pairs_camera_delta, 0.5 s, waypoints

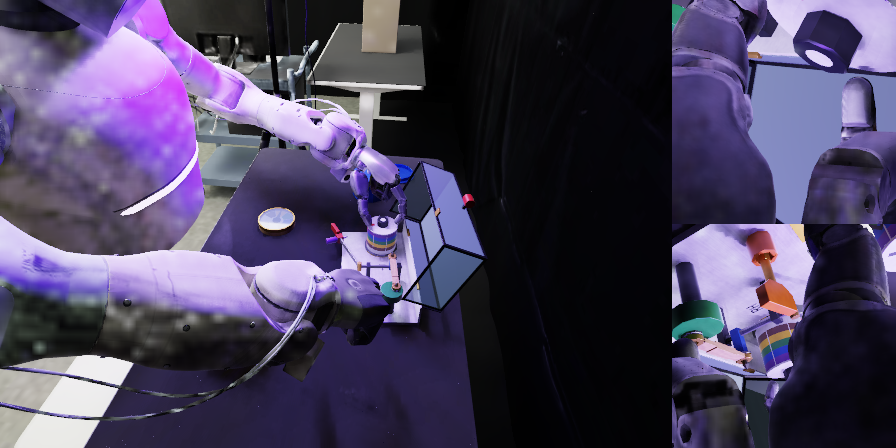R 19 150 658, 2 58 82, -97 22 -13, 78, tips -59 -48 196, -59 -143 202, -27 -77 97, -7 -80 92, 12 -87 82. L 104 -9 910, 4 99 11, 99 -5 9, 52, tips -52 62 191, -50 128 197, -27 81 97, -7 82 90, 12 88 79. Camera 653, 0 -78 -63

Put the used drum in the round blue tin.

R: position x=+0 y=+0 z=+0 grip=+2 thumb thumb_x=+0 thumb_y=+0 thumb_z=+0 index index_x=+0 index_y=+0 index_z=+0 | L: position x=-71 y=+10 z=-34 rotation rx=+4.2 ry=+6.9 rz=+2.6 grip=+36 thumb thumb_x=-6 thumb_y=-17 thumb_z=-2 index index_x=-9 index_y=+21 index_z=-1
